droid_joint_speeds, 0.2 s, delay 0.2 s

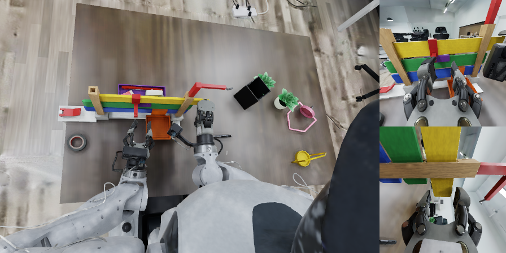R joints 105 68 -158 -106 -167 2 69, 394 -37 185, 100 0 0, 0 0 100, 58. L joints 84 -47 -22 -101 37 48 63, 332 167 158, 96 -14 24, -14 -99 -3, 33. Camera 141 208 875, 24 -26 -94, -6 -96 26

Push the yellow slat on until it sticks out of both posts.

[-0.07, -0.20, 0.02, -0.16, 0.01, 0.05, 0.00, 0.49, 0.00, 0.00, 0.00, 0.00, 0.00, 0.00, 0.00, 0.72]
